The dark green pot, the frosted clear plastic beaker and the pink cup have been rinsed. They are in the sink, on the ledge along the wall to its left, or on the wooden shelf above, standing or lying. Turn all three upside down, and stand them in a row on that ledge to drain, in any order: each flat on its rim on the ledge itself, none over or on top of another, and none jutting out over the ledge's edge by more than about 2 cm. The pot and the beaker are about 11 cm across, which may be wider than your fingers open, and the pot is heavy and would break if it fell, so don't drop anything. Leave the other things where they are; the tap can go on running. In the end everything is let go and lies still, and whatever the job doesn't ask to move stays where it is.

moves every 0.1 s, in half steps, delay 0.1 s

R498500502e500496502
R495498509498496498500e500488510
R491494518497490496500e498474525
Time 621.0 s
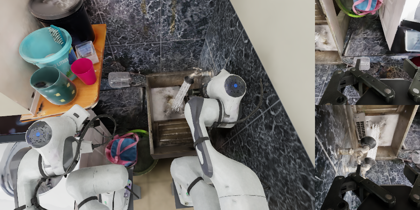C562 R551683365495587548400497494088e548639215 L415685325494589545401499490088e441672186

R483492533495482495500e495456543
R474486551493474495500e495436568
R461482571489468496500e491418593
R452484589487462496500e492404619
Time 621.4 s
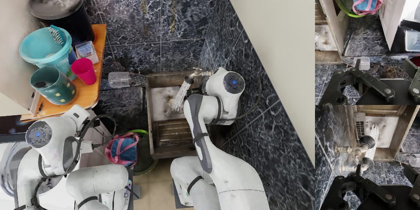C562 R550683367493588546401500486088e548636218 L415685325494589545401499490088e441672186

R441490607487454496500e490398644
R429500621485448496500e487398666
R415512636486444498500e486404685
R403526646486440500500e485414703
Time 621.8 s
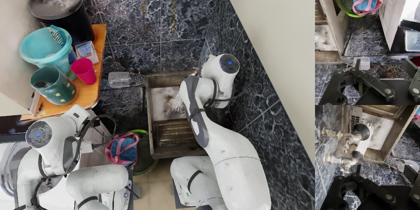C562 R542683379486591539407501464088e546624234 L415685325494589545401499490088e441672186

R388540655488434502500e484430720
R375556661489430508500e484448732
R361574663492428512500e483470740
R351590661493428517500e482494746
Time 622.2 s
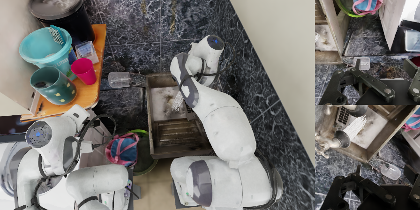C562 R524691401473593526427497432088e543615266 L415685325494589545401499490088e441672186

R342606656496428523500e482518746
R334620647499430529500e482544742
R330630636501434532500e480568734
R330636624504438538500e480588722
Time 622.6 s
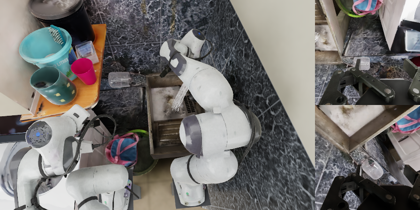C562 R504707417458590513452490413088e541616294 L415685325494589545401499490088e441672186

R332640611507442541500e482608706
R338640598510448545500e481622690
R344638585512454547500e482634671
R354634573512460547500e483642651
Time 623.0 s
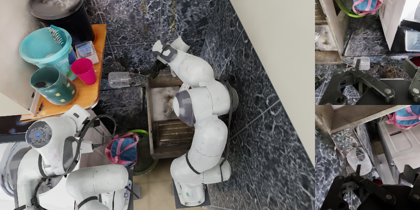C562 R480730430440580500482487403088e538629322 L415685325494589545401499490088e441672186

R364626561514466546500e483646631
R377616553514474546500e486644610
R392604546513480542500e487638591
R405590540515486540500e488628573
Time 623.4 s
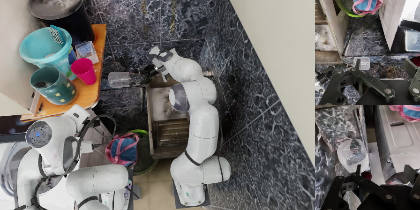C562 R460754436424564492503491400088e536650342 L415685325494589545401499490088e441672186

R421572536514490534500e490614559
R434556531511492531500e491598544
R448536527510496525500e493578532
R462518525507498519500e495554521
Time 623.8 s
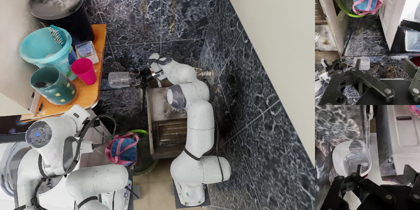C562 R452766438417555491508496400088e535663349 L415685325494589545401499490088e441672186

R473500521504500513500e496534511
R482488515504500510500
R486482513503500508500
R488482510503500508500
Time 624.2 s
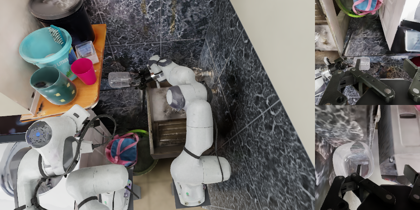C562 R450769440415552492509498400088e535668351 L415685325494589545401499490088e441672186

R487484508501500508500
R487486508501500506500
R489490508
R493496505
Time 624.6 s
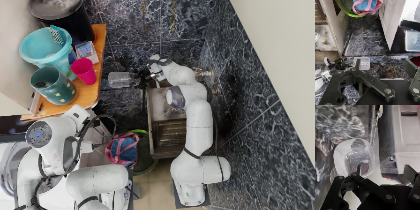C562 R449767441414550492509499400088e535669351 L415685325494589545401499490088e441672186

R494500503
R496504501
R498504500
hold
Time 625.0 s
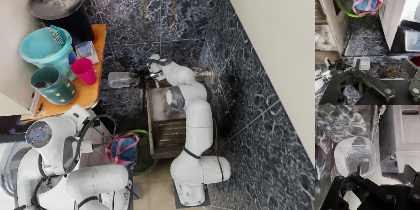C562 R448767441413549492509499400088e534669352 L415685325494589545401499490088e441672186

hold
hold
hold
R480512501500500500472
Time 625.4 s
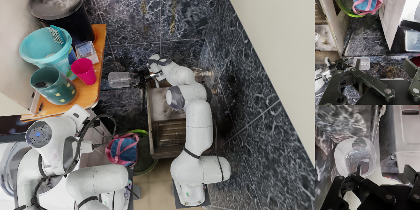C562 R448767441413549492509500400088e534670352 L415685325494589545401499490088e441672186

R460524503500500500472
R446534503500500500472
R440538504500502500488
R457532509
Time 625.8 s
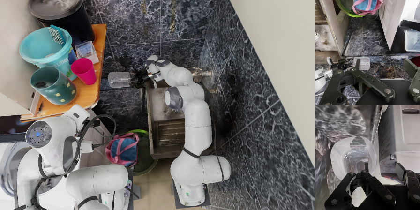C562 R443769440413549491510500401060e532672352 L415685325494589545401499490088e441672186

R465526510
R473520511
R475516510
R482512511
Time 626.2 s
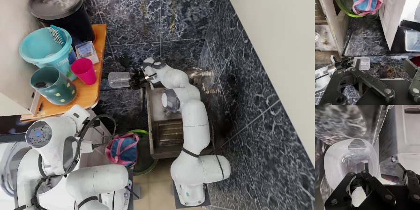C562 R437773440413548491511500401060e529677353 L415685325494589545401499490088e441672186

R483512509
R483512509
R483512509
R481512509
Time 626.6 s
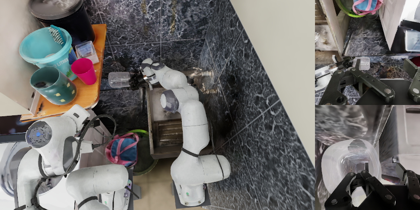C562 R435775440413548491511501401060e527679353 L415685325494589545401499490088e441672186

R481514507497504496500
R483512509497504496500
R489510508497506496500
R495508509497506496500
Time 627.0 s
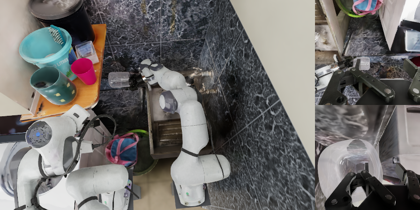C562 R432776440413548491511501401060e526680353 L415685325494589545401499490088e441672186

R499506508497506496460
R499502508497506496460
R499502508497504496460
R499502506498504498460
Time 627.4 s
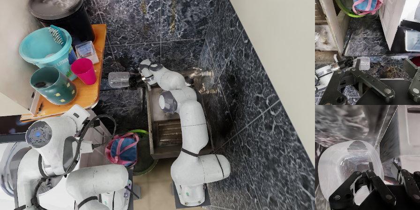C562 R432777440413549492510500400027e526681353 L415685325494589545401499490088e441672186

R498502502500502498473
R500502500500500498481
R500502498500500498493
R502502498500500498494
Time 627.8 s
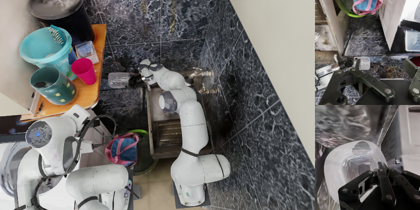C562 R432776441413549493508500400006e526681353 L415685325494589545401499490088e441672186

R502504498500498500494
R502504498500498500494
R502504498
hold
R502504498
R502504498
hold
R502504498
R502502498
R502502498
R502502498
R501502496
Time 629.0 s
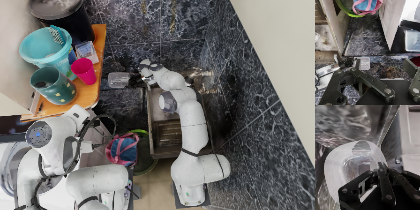C562 R431776441413549492509500400006e526681353 L415685325494589545401499490088e441672186

R501502496
R501502496
R501502496
R501502496
R501502496
R501502496
R501502496
R501502496
R501502496
R501502496
R501502496
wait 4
R504482487503496495495
R507462479507494491495
R514448477515488483495
R521436478520482476495
R526426487528478471495
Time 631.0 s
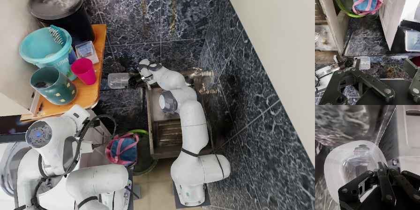C562 R432776439415552489514502401006e526679353 L415685325494589545401499490088e441672186

R530422499533478468495
R532418507537476467495
R530418509537476467495
R530422511539476469495
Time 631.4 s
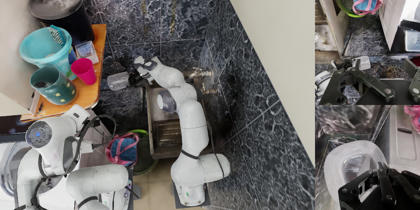C562 R436770438427566486529512405006e523670350 L415685325494589545401499490088e441672186

R529424513539474469495
R529428515539474469495
R528432520540474471495
R524434522540474471495
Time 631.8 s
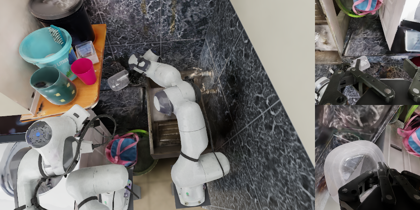C562 R440765439441580488546521414006e520663346 L415685325494589545401499490088e441672186

R522436525540474471495
R523438527540474471495
R521436527540474473495
R518436525540474473495
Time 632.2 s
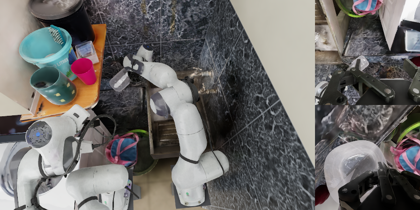C562 R444762441457590494562525426006e516660343 L415685325494589545401499490088e441672186

R520434525538472473495
R518436523538472473495
R516436524538472473495
R510442525538472475495
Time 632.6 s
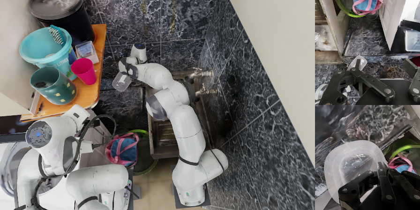C562 R447759444473596505577524441006e511657339 L415685325494589545401499490088e441672186

R508446523538472475495
R504448524538470473495
R504450524538470473495
R504450524538470473495
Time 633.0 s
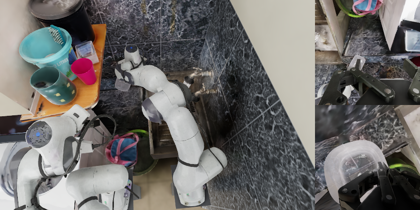C562 R448758447487598518588519457006e507655336 L415685325494589545401499490088e441672186

R506450525538472473495
R509454527536472474495
R513456526536472474495
R512458522528480483495
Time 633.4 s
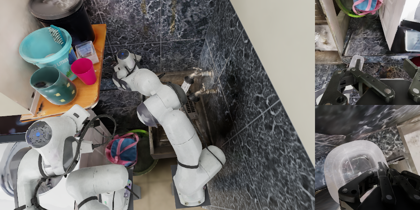C562 R447757450499594533596510475006e502655332 L415685325494589545401499490088e441672186

R512460522528480483495
R512460524529480481495
R510460523524484486495
R503460516517492495495
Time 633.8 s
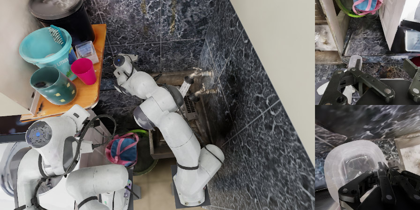C562 R449757453506589545599498489006e499654330 L415685325494589545401499490088e441672186

R498460512511498502495
R498460514509502505495
R498460514507502505495
R498460514507502507495
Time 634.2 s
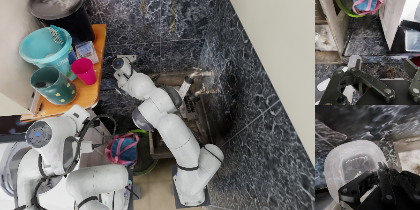C562 R450756453507588547600497491006e497654328 L415685325494589545401499490088e441672186

R496464511507502507495
R494470503503502506495
R495480495
R496488490
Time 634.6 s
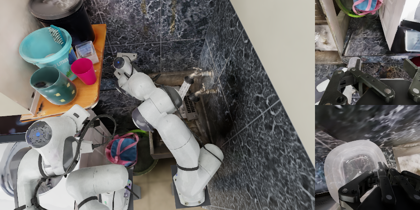C562 R449752456506586551600499491006e497654328 L415685325494589545401499490088e441672186

R500498490
R503504491
R503506493
R503504495
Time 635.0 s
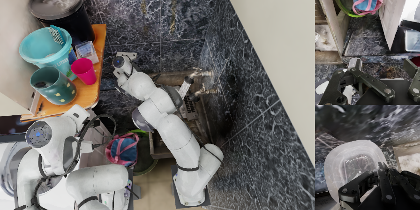C562 R449751455505586550599500490006e498653327 L415685325494589545401499490088e441672186

hold
hold
hold
hold
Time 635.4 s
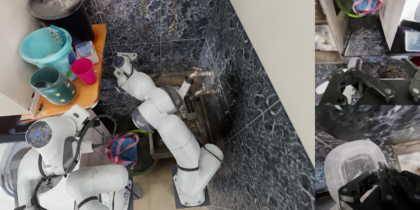C562 R449752454505587550599500489006e498653327 L415685325494589545401499490088e441672186

hold
hold
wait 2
R499512504
R497520509
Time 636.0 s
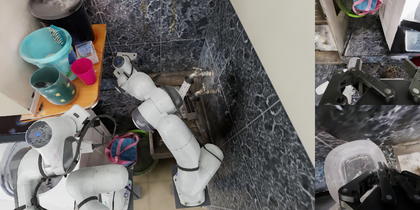C562 R449751454505587549599500490006e498652327 L415685325494589545401499490088e441672186

R497522509
R498528511
R496532513
R496530515
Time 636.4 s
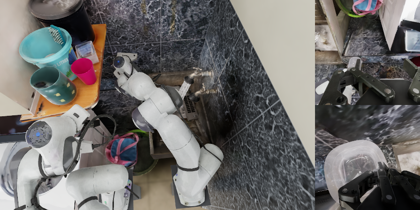C562 R449753454506587549599499490006e497653327 L415685325494589545401499490088e441672186

R494532515
R493530517
R493530517
R491530520
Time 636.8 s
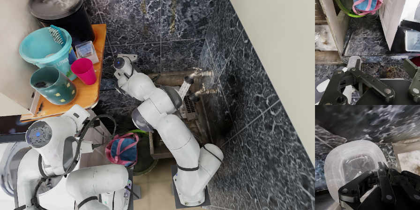C562 R450755453506588548599498490006e497654328 L415685325494589545401499490088e441672186

R491526520
R489522520
R489518522505500503495
R489514522505500503495
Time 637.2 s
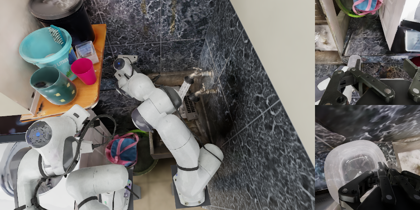C562 R450757453507588548599498490006e497654328 L415685325494589545401499490088e441672186

R489514522505500503495
R489514522
R493514519
R496514515
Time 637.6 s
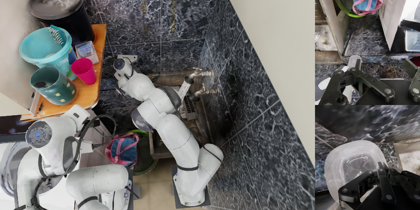C562 R449757454506587549600499490006e497655328 L415685325494589545401499490088e441672186

R498514511
R501514508
R501514506
R503514504
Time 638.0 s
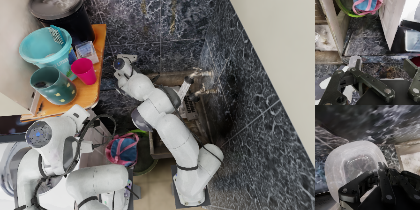C562 R448757455505587549600499490006e496656329 L415685325494589545401499490088e441672186

R503514504
R502514502
R502514502500502500534
R502514502500502500534
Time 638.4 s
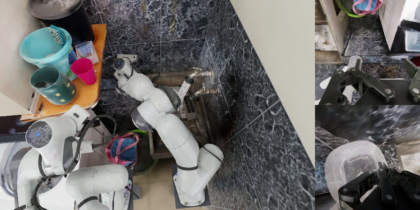C562 R448757455505587549600499490006e496656329 L415685325494589545401499490088e441672186

R502514502500502500534
R502510502500502500522
R502498500500500500509
R500488498
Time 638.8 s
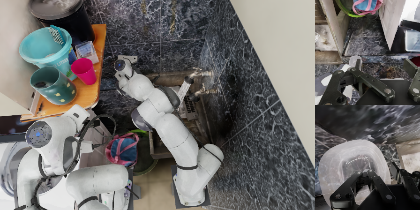C562 R449760456506587550599499490040e496658330 L415685325494589545401499490088e441672186

R499484496
R501488494
R503492491
R504494489
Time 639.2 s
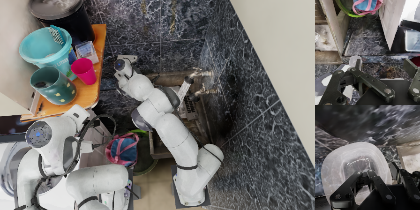C562 R448759457505586550600500490040e496658330 L415685325494589545401499490088e441672186

R504494489
R506496489
R506476477498500498522
R506456464498500498522
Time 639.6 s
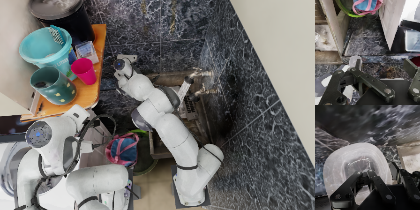C562 R448758457505586550599500490040e496657330 L415685325494589545401499490088e441672186

R505434455498504502521
R505420446497506505509
R513432455492518515500
R523452466490528524500
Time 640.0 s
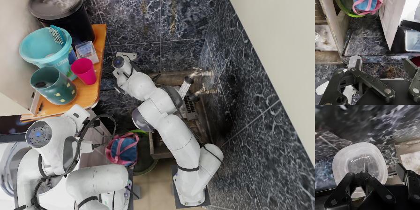C562 R447750453503587549599503488062e498651327 L415685325494589545401499490088e441672186

R527472479487536533500
R529484489486538537500
R528488497486538539500
R524486500486540539500
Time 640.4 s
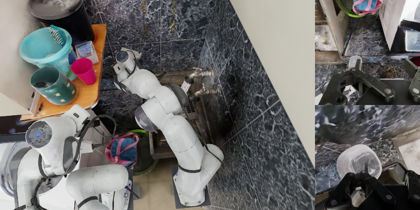C562 R450743450497590544594517472062e502645324 L415685325494589545401499490088e441672186

R522484500486540539500
R520482499487540541500
R520482499487540541500
R520480499489540540500
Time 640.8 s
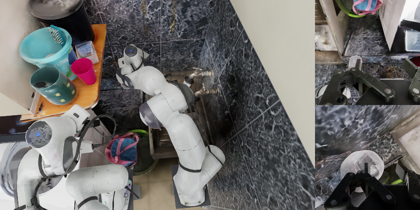C562 R454741451486591539580533450062e508642326 L415685325494589545401499490088e441672186

R522478500489540540500
R523478502489542540500
R523480502489542540500
R523480504489542540500
